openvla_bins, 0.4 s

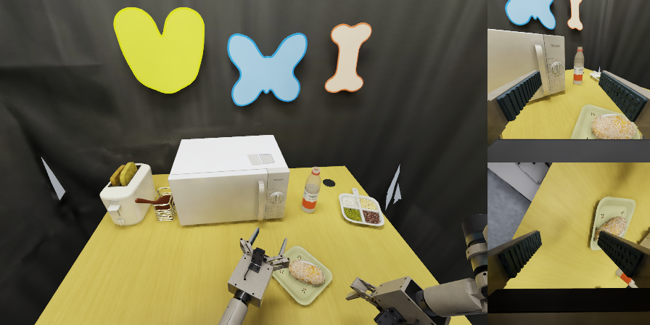R 288 367 509, -20 63 75, -60 -68 42, 76. L 81 208 602, 45 -49 75, 89 24 -38, 76. Base. Head 0 34. Camera 684, -2 -83 -56

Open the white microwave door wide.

128 128 128 128 128 128 255 128 128 128 128 128 128 255 142 136 128 128 128
